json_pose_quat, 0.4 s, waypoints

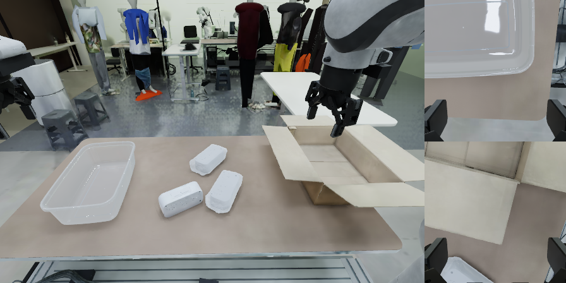R 343 -344 298, 4 -2 -100, -97 -22 -3, 85. L 333 414 324, 2 0 -100, -100 -1 -2, 85. Camera -102 -39 556, 83 -3 -56, -4 -100 -1
{"right": {"position": [0.343, -0.344, 0.298], "rotation": [0.005, -0.781, 0.625, -0.020], "gripper": 0.085}, "left": {"position": [0.333, 0.414, 0.324], "rotation": [0.008, -0.711, 0.703, -0.007], "gripper": 0.085}}

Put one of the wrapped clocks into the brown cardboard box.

{"right": {"position": [0.358, -0.188, 0.201], "rotation": [-0.001, -0.920, 0.391, -0.005]}}
